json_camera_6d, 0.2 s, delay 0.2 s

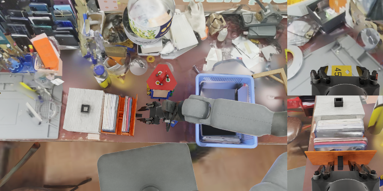R -18 84 1191, -66 13 74, 8 -97 25, 39. L -685 -15 1210, -39 -10 92, 65 -74 19, 76. Camera 1228, 0 -25 -97
{"right": {"position": [-0.018, 0.084, 1.191], "rotation": [-0.746, -0.225, -0.627, 0.083, -0.965, 0.247], "gripper": 0.039}, "left": {"position": [-0.685, -0.015, 1.210], "rotation": [-0.657, -0.666, -0.352, 0.646, -0.739, 0.192], "gripper": 0.076}}

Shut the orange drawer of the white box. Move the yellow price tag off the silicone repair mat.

{"right": {"position": [-0.034, 0.085, 1.192], "rotation": [-0.745, -0.224, -0.628, 0.084, -0.966, 0.245], "gripper": 0.040}, "left": {"position": [-0.683, -0.002, 1.243], "rotation": [-0.656, -0.670, -0.347, 0.649, -0.736, 0.194], "gripper": 0.076}}
